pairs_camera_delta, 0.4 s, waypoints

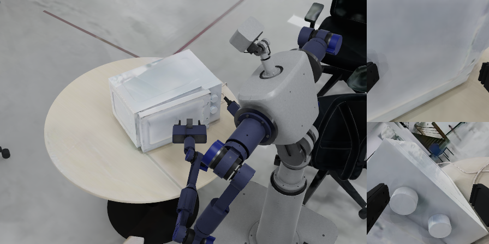R 221 -98 2332, -50 -62 60, 61 24 75, 65. L 28 4 2289, 1 -47 88, 100 0 -1, 82. Camera 1802, 0 -69 -72

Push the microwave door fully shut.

R: position x=+0 y=+0 z=+0 grip=+1 | L: position x=-2 y=-4 z=+4 rotation rx=-0.2 ry=+0.1 rz=-0.2
